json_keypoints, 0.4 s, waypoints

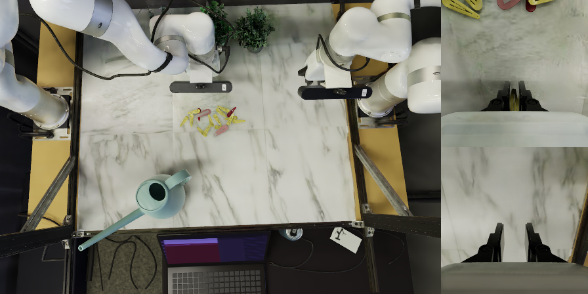R 31 -304 126, 0 0 -100, -1 -100 0, 25. L 93 29 36, 0 0 -100, 3 100 0, 10. Camera -310 -8 967, 17 -1 -98, -4 -100 0
{"right": {"points": [30.7, -303.3, 246.1, 31.1, -281.1, 126.1, 30.8, -326.1, 126.2]}, "left": {"points": [93.1, 28.7, 155.8, 93.4, 43.9, 35.8, 92.4, 14.4, 35.7]}}

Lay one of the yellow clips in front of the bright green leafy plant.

{"right": {"points": [30.6, -303.3, 246.1, 31.0, -281.5, 126.1, 30.8, -325.7, 126.2]}, "left": {"points": [99.0, 26.9, 135.4, 99.2, 36.9, 15.4, 98.5, 16.9, 15.4]}}
